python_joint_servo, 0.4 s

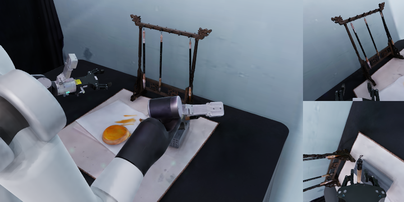R joints 16 6 -5 -92 88 22 -55, 579 -171 91, 75 17 -64, -51 -46 -72, 31. L joints -11 36 27 -81 -14 -8 1, 584 232 122, 95 -31 -8, -32 -86 -39, 69. Camera -110 -555 657, 67 52 -53, 61 -79 0
right.servo_j([0.284, 0.108, -0.089, -1.612, 1.536, 0.392, -0.951])
right.gripper.move(0.031)
left.servo_j([-0.200, 0.621, 0.464, -1.412, -0.242, -0.134, 0.011])
left.gripper.move(0.069)

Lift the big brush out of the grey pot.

right.servo_j([0.294, 0.125, -0.111, -1.600, 1.549, 0.371, -0.948])
right.gripper.move(0.000)
